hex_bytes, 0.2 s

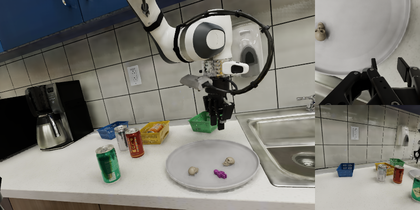R 167 203 548, -9 99 10, -24 -12 96, 39. Camera 287, -3 17 98, 98 20 0

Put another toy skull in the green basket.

8765BB83D89B7BB982845
